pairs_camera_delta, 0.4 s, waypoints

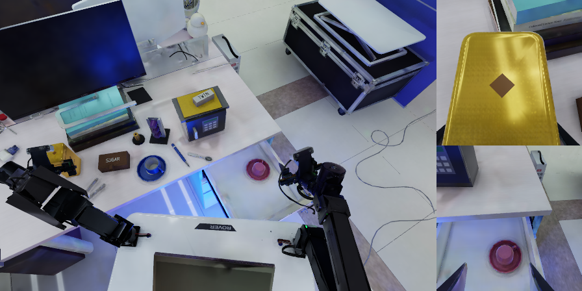R 250 63 815, -35 -45 82, 92 -33 22, 55. L -592 74 851, -18 -29 94, 97 -19 13, 79. Camera 873, 2 -50 -87

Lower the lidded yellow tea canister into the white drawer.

R: position x=+0 y=+0 z=+0 rotation rx=-0.2 ry=+0.2 rz=+0.1 grip=-1 | L: position x=-4 y=-8 z=+23 rotation rx=+0.6 ry=-0.5 rz=-0.2 grip=-35
